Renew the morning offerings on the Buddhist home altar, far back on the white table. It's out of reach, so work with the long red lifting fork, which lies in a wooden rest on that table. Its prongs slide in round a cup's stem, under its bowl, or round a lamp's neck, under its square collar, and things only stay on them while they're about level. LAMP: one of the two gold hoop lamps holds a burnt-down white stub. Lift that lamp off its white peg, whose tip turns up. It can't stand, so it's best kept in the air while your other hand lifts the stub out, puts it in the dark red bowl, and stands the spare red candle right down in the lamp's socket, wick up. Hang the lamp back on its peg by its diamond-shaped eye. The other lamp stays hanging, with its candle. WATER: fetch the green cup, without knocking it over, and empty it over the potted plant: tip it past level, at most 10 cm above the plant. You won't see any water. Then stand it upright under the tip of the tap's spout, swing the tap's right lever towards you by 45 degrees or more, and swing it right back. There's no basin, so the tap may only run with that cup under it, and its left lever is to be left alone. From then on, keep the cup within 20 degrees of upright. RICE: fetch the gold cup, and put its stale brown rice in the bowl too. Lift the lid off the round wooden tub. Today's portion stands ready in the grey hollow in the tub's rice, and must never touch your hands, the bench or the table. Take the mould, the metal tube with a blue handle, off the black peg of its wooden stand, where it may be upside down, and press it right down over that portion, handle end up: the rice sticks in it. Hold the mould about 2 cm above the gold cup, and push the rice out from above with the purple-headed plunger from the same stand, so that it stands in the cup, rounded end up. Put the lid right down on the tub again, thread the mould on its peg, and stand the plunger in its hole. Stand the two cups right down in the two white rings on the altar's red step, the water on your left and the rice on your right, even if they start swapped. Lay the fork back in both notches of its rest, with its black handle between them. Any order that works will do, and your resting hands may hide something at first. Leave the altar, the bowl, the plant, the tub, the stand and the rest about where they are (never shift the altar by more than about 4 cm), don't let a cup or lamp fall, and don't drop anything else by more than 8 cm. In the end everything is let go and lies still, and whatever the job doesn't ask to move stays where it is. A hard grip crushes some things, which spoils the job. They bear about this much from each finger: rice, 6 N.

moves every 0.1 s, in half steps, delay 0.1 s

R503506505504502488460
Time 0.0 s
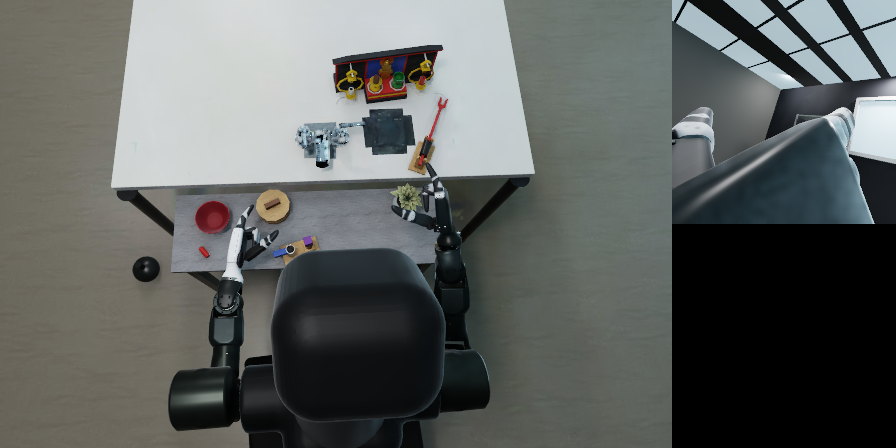C573 R539727341429442540564471571095e568778248 L454780339563472572434529569096e436779228

R507516510506502477460 L506502501
R510520515509502466475 L507502500
R509524518511502459495 L504502499
R511524517513504458500 L504502499
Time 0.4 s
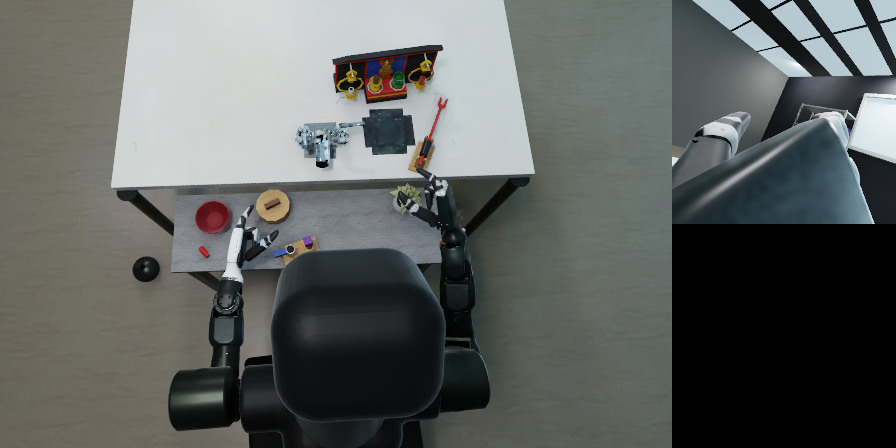C573 R540730343420455539558454568049e573776250 L454781339563472572434529569096e436779228

R512524518511504459500 L504500499
R511524517510502460500
R511524517510502460500e623436520
R520524516513504454500
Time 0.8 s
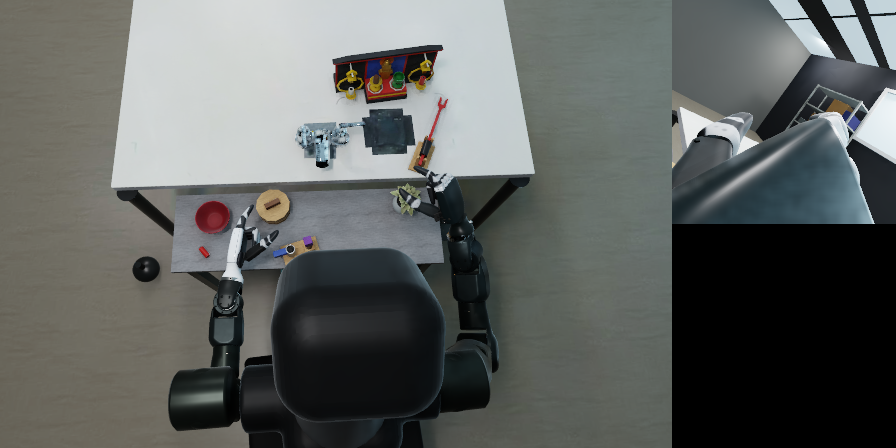C573 R539735346411473537546437563049e584770254 L454781339563472572434529569096e436779228

R531520518513506451500
R524520518513504454500
R516520518512502456500e560446523
R516520518511502459500
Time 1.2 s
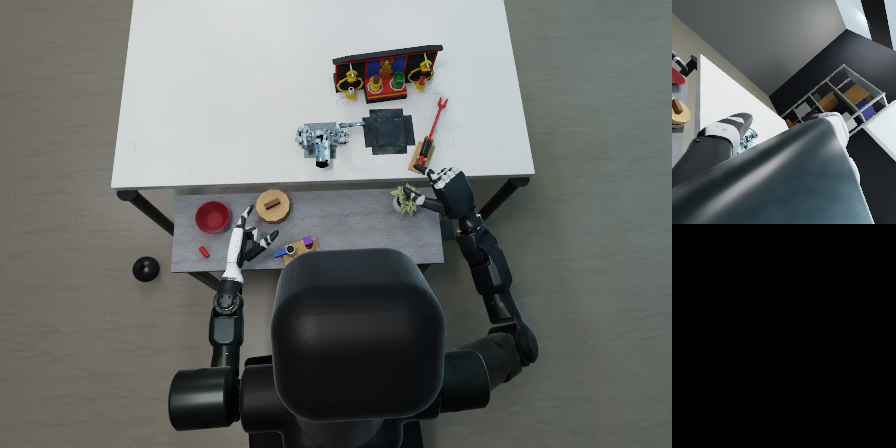C573 R542740349408497539526421555049e599760258 L454781339563472572434529569096e436779228

R520518520511504459500
R518522520511506459500e544450519
R514524517510504457500e545444521
R519518518512504456500
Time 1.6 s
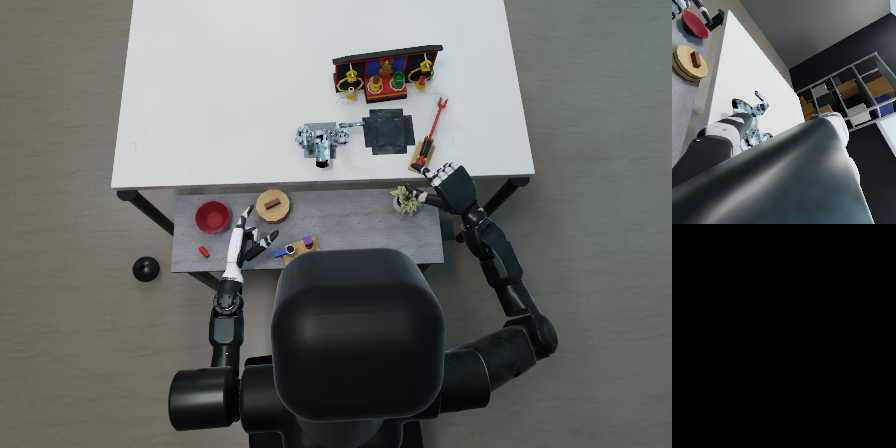C573 R543746352411520541503413549049e606753262 L454781339563472572434529569096e436779228

R523510524513506458500
R515518519510506460500e530450521
R511520517510504460500e531446522
R518510520514504460500
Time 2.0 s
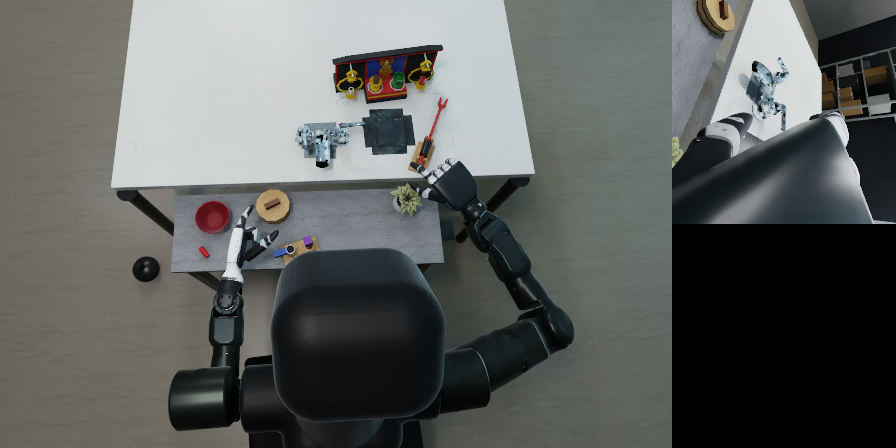C573 R545751355421540546480412543049e611745266 L454781339563472572434529569096e436779228

R520506523514504460500
R512518518511504459500e516462521
R511520517513504461500e514462522
R516512521513504461500
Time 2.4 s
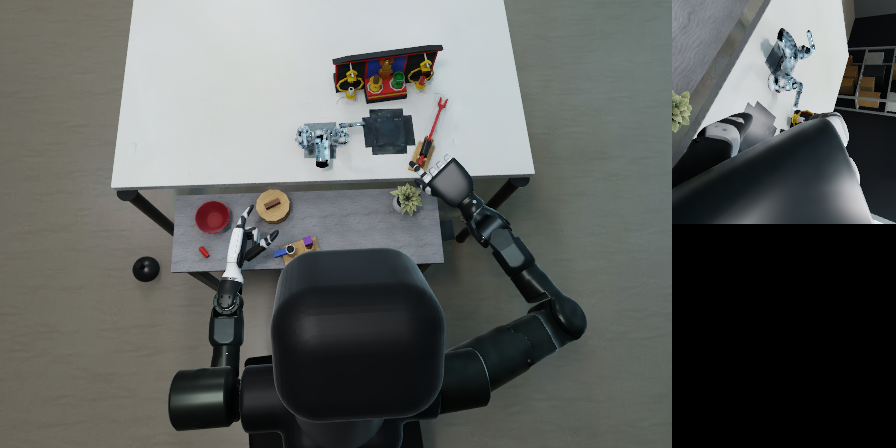C573 R547754359436555553458417535049e613739269 L454781339563472572434529569096e436779228

R514510522513504461500
R510516520513504461500
R509518518511504462500
R509518518511504462500
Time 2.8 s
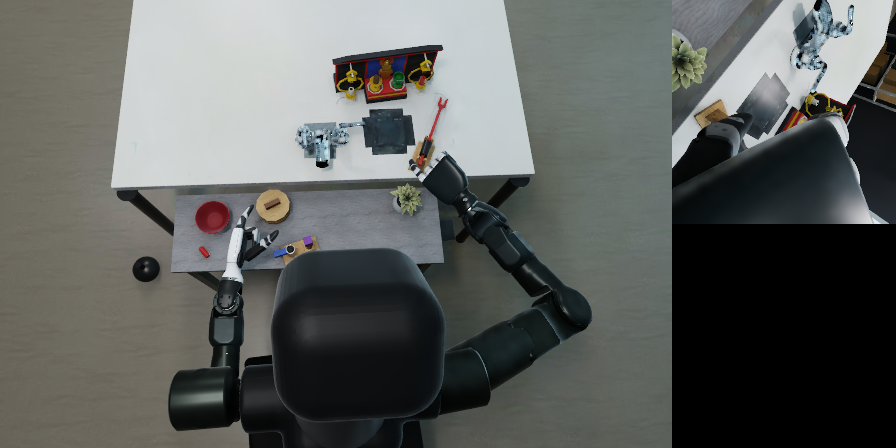C573 R549758363455566560437429530049e614736273 L454781339563472572434529569096e436779228

R508516519511504462500
R504518517511504462500
R501518516512504464500
R499520517510502465500e490492525
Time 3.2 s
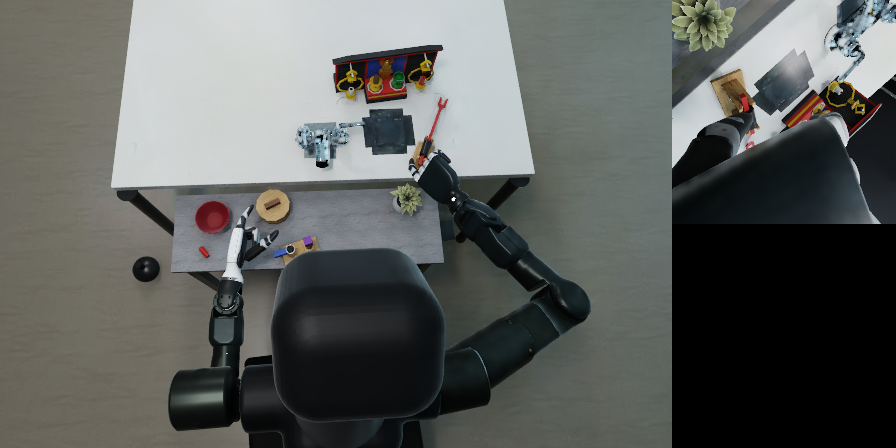C573 R551762366476570567420447527049e613734277 L454781339563472572434529569096e436779228

R501522516509502463500e490492528
R503516519511504462500
R503514519512504464500
R501524516509502463500
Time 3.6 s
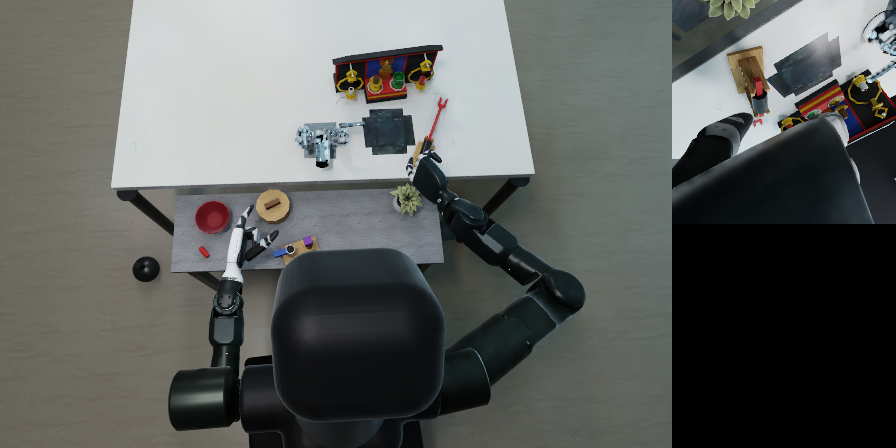C573 R553766370497568573409468527049e610734281 L454781339563472572434529569096e436779228

R504528517508502461500
R502528518509504463500
R502526518509504463500
R501528516508504461500e475496535
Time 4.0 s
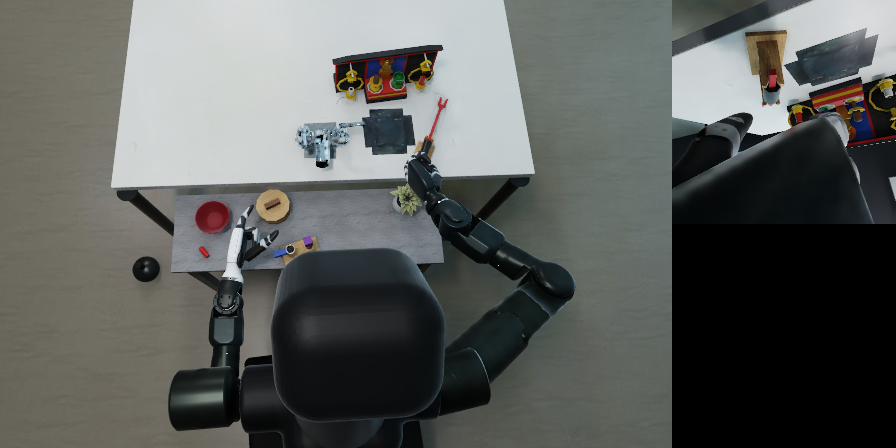C573 R554770373517560578404491527049e607735286 L454781339563472572434529569096e436779228

R502528518508504461500e475492538
R503514527510502472500
R501506535510500479500
R502512518504500488500
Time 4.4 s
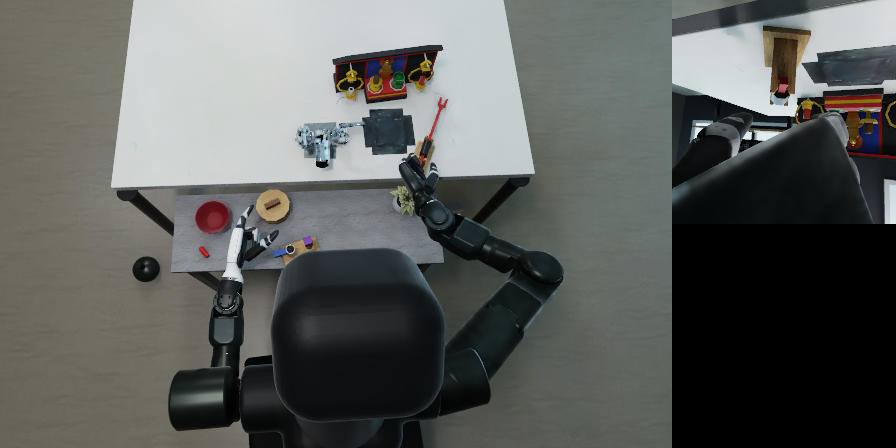C573 R555775377530550581405510529049e603735291 L454781339563472572434529569096e436779228

R503518512
R507518514e491490515
R510518515e492488517
R508506519
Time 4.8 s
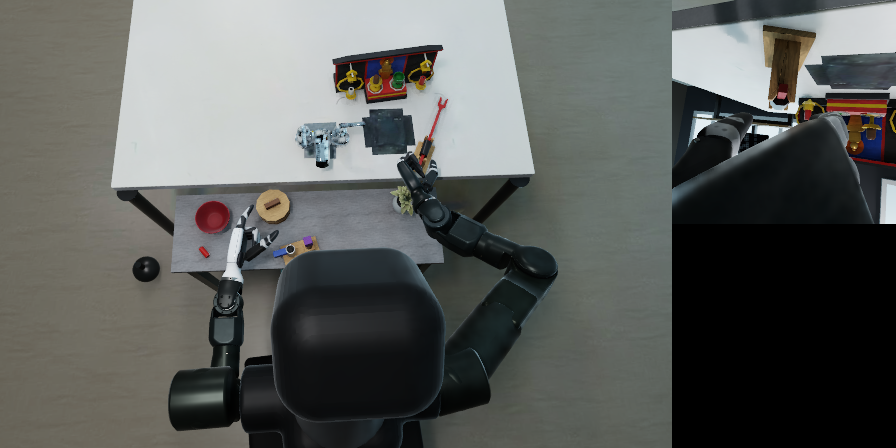C573 R556779379531550581405513528049e601735293 L454781339563472572434529569096e436779228

R508502519
R506512513
R508514512
R505512508
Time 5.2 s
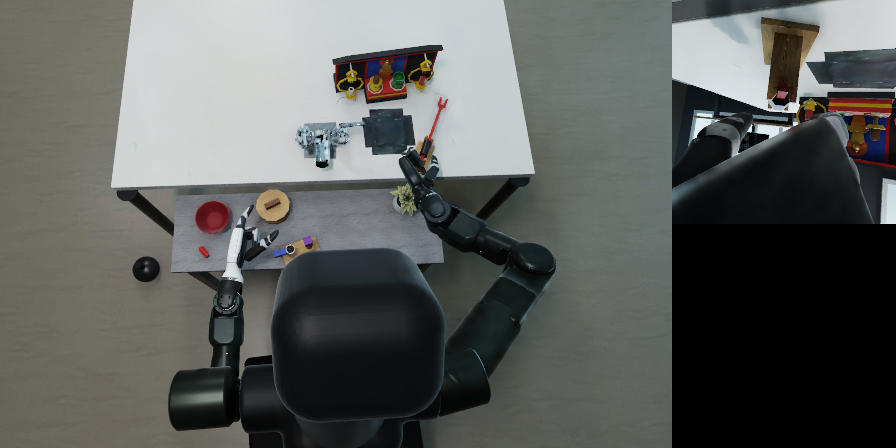C573 R557778382531549581405512529049e600734294 L454781339563472572434529569096e436779228

R505510504
R503508501
R502506499
R502506499
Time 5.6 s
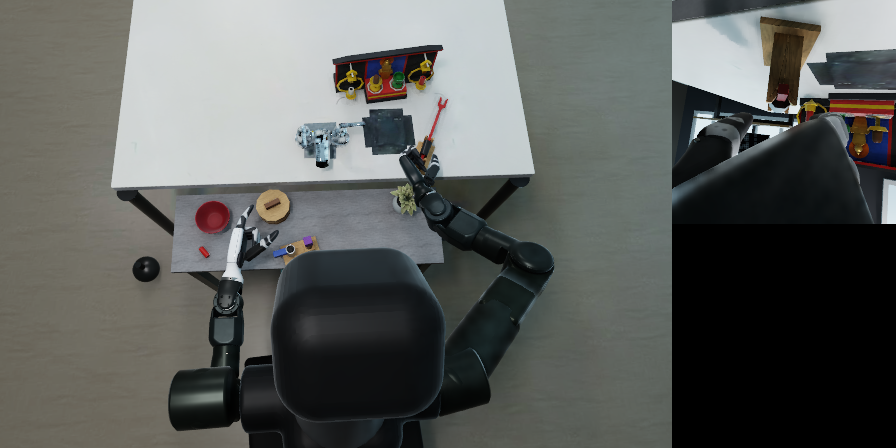C573 R557779383531549581405512529049e599734295 L454781339563472572434529569096e436779228

R503506498
R503506498
R502504499
R502504499
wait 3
R503506508
R508512519499502498500
R509516525
R505516526
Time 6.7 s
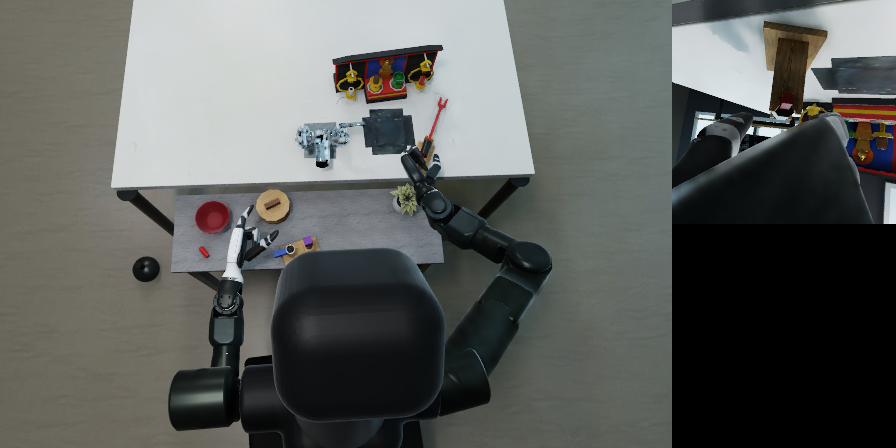C573 R559782386532550580406513530049e598735296 L454781339563472572434529569096e436779228

R503514527
R503514527502502499500
R501506516502502499483
R494502506500500500483
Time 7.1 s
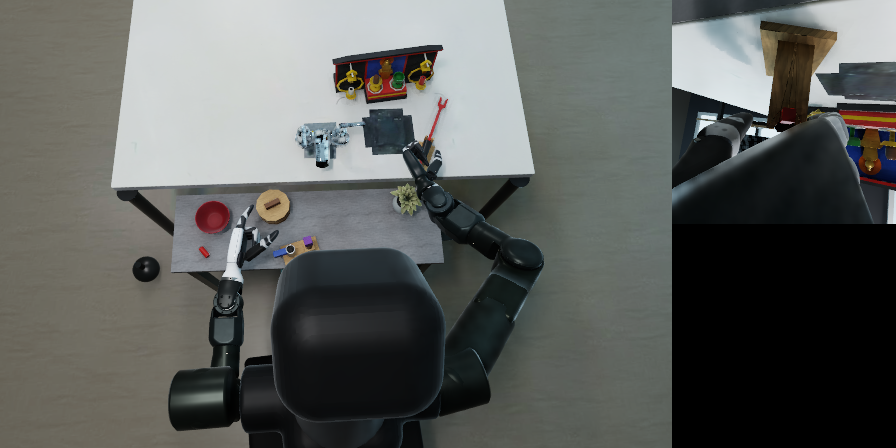C573 R561785390534550580406513531040e595736297 L454781339563472572434529569096e436779228

R495498503501498502493
R498498504
hold
hold
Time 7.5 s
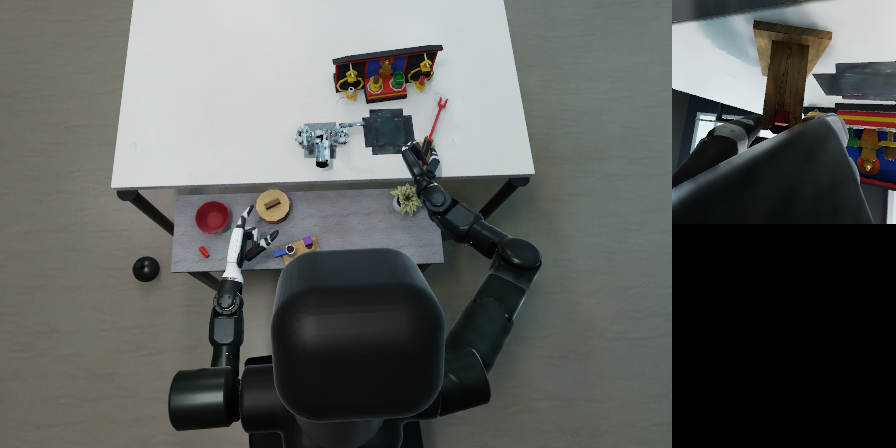C573 R560785390533550580406513531031e594737297 L454781339563472572434529569096e436779228

hold
R500498500500500500472
R500498500500500500472
R500498500500500500486
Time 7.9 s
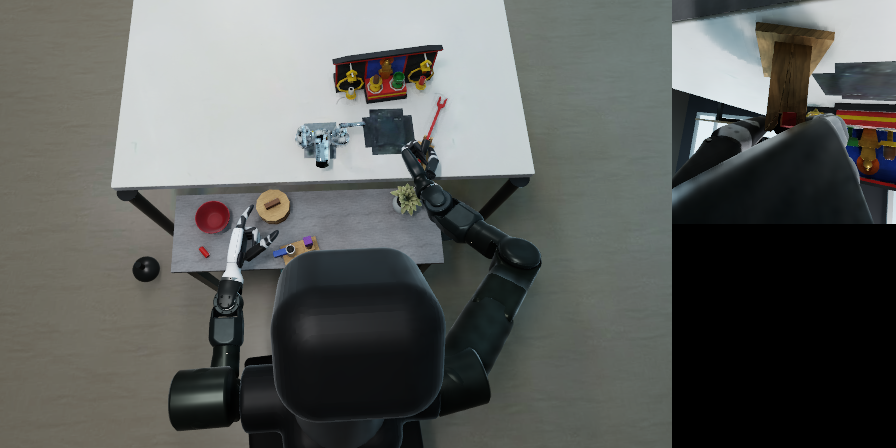C573 R560785390533550580406513531021e594737297 L454781339563472572434529569096e436779228

R503500501500500500486
R503500501499500498486
R503482501500502500490
R506466501
R506456501
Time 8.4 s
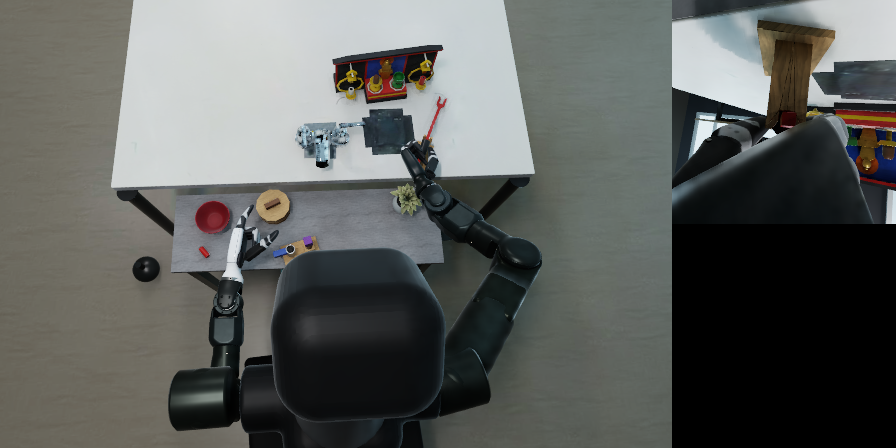C573 R559783390532550580406512530021e595736298 L454781339563472572434529569096e436779228

R508452502
R508470502
R508486502
R507498500
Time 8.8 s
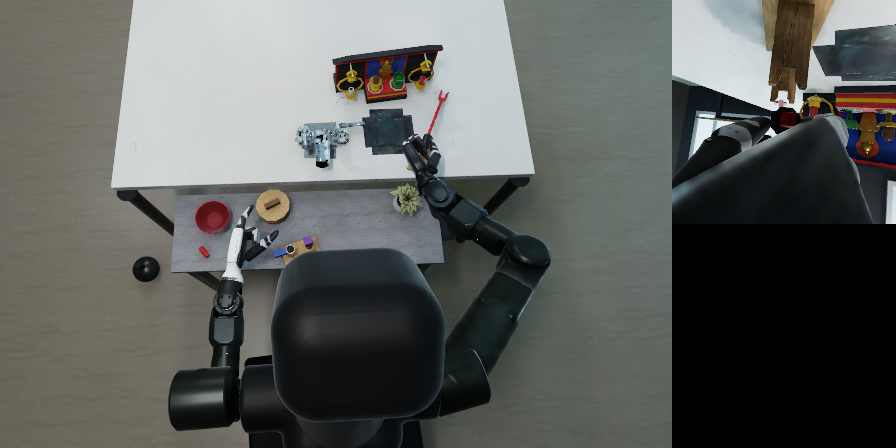C573 R560777390532549581406512530021e597733298 L454781339563472572434529569096e436779228

hold
hold
hold
hold
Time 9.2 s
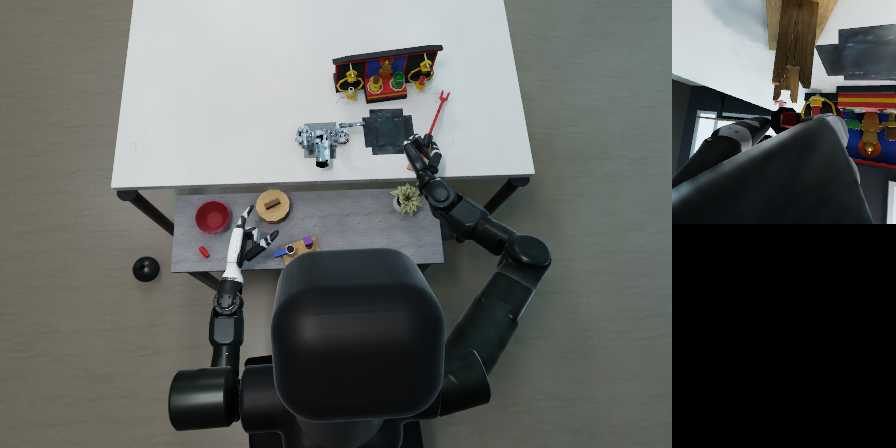C573 R560777390533550580406513531021e597733298 L454781339563472572434529569096e436779228

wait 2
R496518498
R495536496
R495540496
R493540493
R492532495
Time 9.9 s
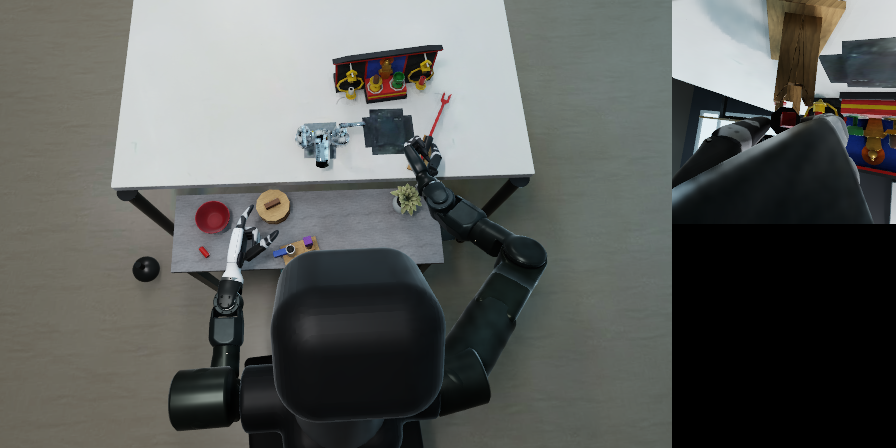C573 R561781390534549580406513532021e596735298 L454781339563472572434529569096e436779228

R493526497
R493516497
R495512496
R496508498500498500522
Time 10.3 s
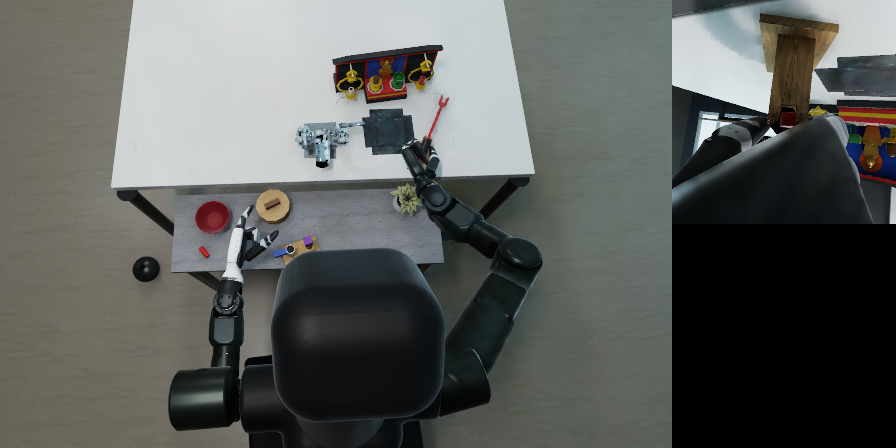C573 R560784390534549580406513532021e594737297 L454781339563472572434529569096e436779228

R497504499500498500522
R497504499500498500516
R497504499500498500505
hold
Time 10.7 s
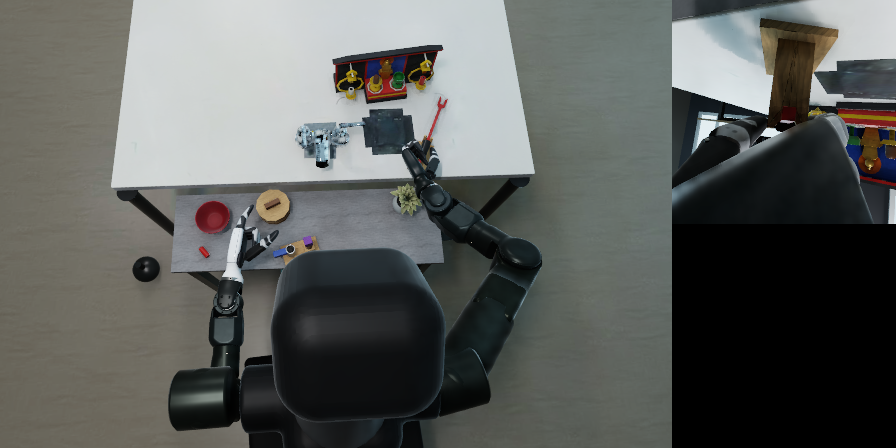C573 R560784390533549580406513531028e594737297 L454781339563472572434529569096e436779228

hold
hold
R501504502
R502508503
R502506503500498500496
